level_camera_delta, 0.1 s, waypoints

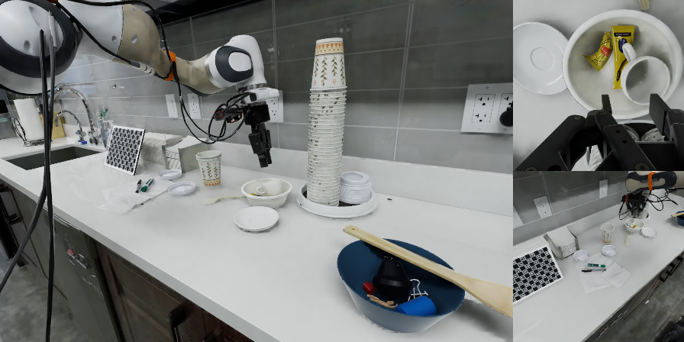R 11 232 747, 12 98 -17, 28 13 95, 41. Camera 361, -2 33 94, 100 6 0

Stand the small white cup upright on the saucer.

R495538507496534483487
